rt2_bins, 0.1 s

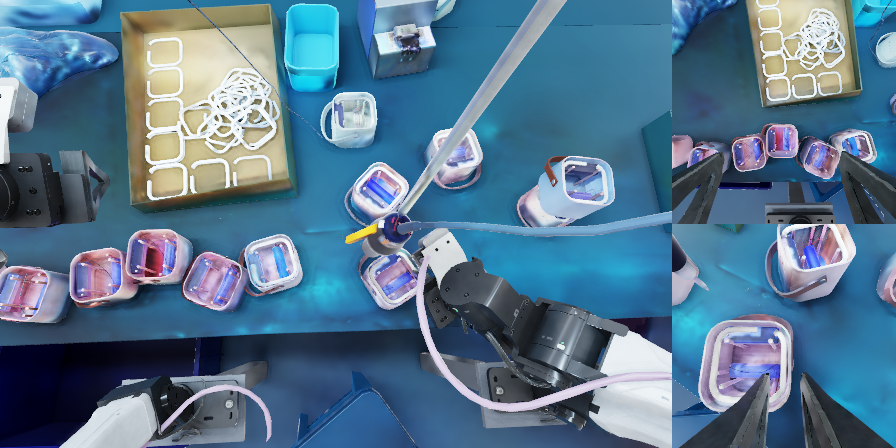R 195 -105 98, 53 32 -79, 53 -85 1, 24. L 276 354 314, 48 1 -88, 0 -100 -1, 90. Camera 105 60 691, 29 -3 -96, -4 -100 2

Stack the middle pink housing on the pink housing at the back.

0 128 128 128 128 128 128 185 128 128 128 128 128 128 0
